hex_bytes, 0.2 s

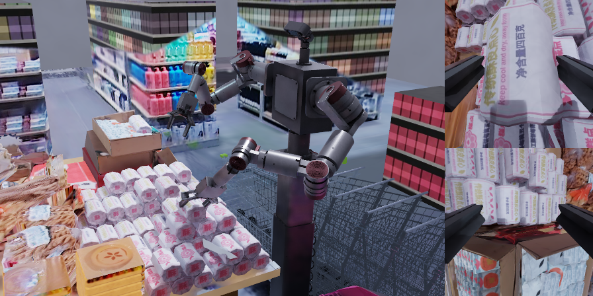R -226 656 2002, -34 82 -45, -76 -52 -38, 82. L -119 782 1484, -50 72 48, 85 31 42, 79. Camera 1020, 0 34 94, 100 0 0

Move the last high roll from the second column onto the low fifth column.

8008008008008008000028127EB7ED8078058018AC
